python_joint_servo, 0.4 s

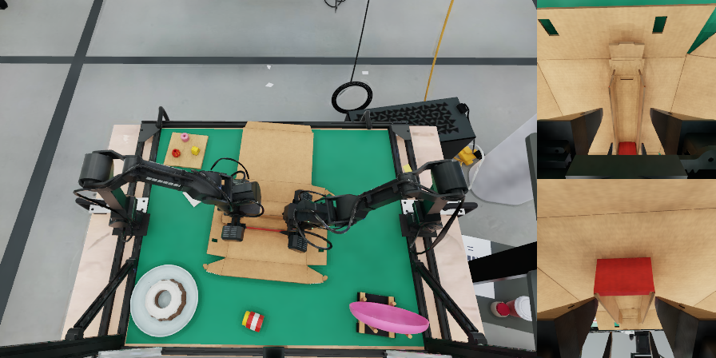R joints 4 106 47 11 8 10, -8 -32 35, 9 68 -73, -99 14 2, 57. L joints 2 101 63 -34 2 7, 4 93 59, -3 -30 -95, 99 -10 0, 60. Camera -284 9 1012, 40 1 -91, 1 -100 -1
right.servo_j([0.072, 1.842, 0.826, 0.186, 0.132, 0.171])
right.gripper.move(0.057)
left.servo_j([0.037, 1.755, 1.094, -0.601, 0.034, 0.127])
left.gripper.move(0.060)

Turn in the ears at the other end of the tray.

right.servo_j([0.059, 1.922, 0.788, 0.333, 0.104, 0.110])
right.gripper.move(0.058)
left.servo_j([0.029, 1.801, 1.188, -0.765, 0.007, 0.123])
